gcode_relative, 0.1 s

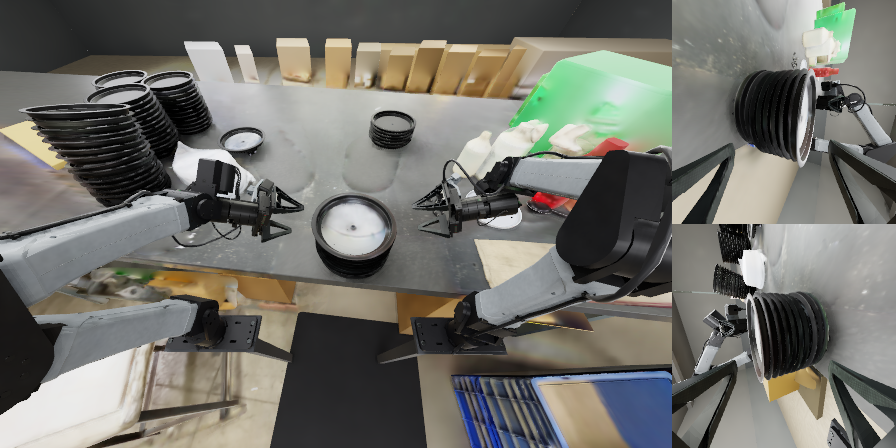R 254 -220 165, 12 89 -44, 0 -44 -90, 98. L 238 117 170, 20 -87 -45, 4 -45 89, 98. Camera -80 4 574, 60 0 -80, 1 -100 1

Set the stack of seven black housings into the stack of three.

T1 G91 G1 X0.2 Y0.4 Z0.2
T2 G91 G1 X0.2 Y-0.4 Z-0.3
